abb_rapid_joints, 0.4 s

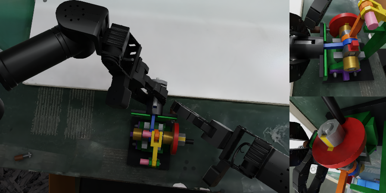R joints -54 -80 103 -135 56 11 5, 336 -75 69, 51 72 -47, 1 55 84, 16. L joints -77 32 -91 -81 -5 -49 -59, 351 -7 66, -27 -48 -84, 2 86 -50, 50. Camera 203 9 893, 18 2 -98, 9 -100 0
T_ROB_R: MoveAbsJ [-54.0,-80.4,102.8,-135.0,56.3,10.8,5.4], vmax, fine, tool0;
T_ROB_R: g_MoveTo 16.3;
T_ROB_L: MoveAbsJ [-77.3,32.0,-91.2,-80.5,-4.9,-49.1,-59.4], vmax, fine, tool0;
T_ROB_L: g_MoveTo 49.8;

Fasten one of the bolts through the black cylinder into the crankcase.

T_ROB_R: MoveAbsJ [-57.2,-79.6,101.3,-141.0,58.5,11.0,23.5], vmax, fine, tool0;
T_ROB_R: g_MoveTo 0.0;
T_ROB_L: g_MoveTo 8.5;
